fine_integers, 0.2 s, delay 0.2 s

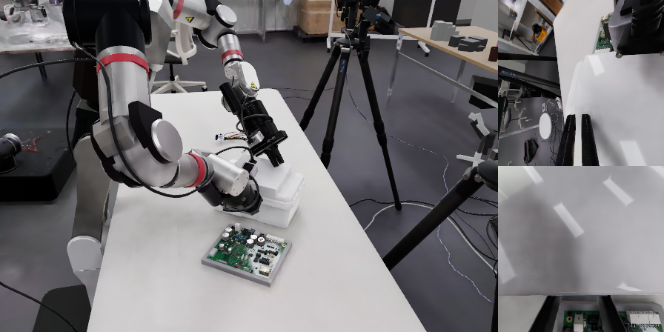R 258 -157 66, 32 49 -81, 83 -55 0, 48. L 369 -68 156, 36 -66 -66, -76 20 -61, 6. Camera 124 -1061 749, 14 85 -51, 99 -16 0
25797,-15682,6588,-24116,-12990,-7836,4760,36905,-6846,15613,14812,-23958,12747,593

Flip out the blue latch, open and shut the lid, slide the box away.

24775,-16970,7704,-24102,-12936,-7835,4164,36645,-6610,15126,14894,-23997,12553,776
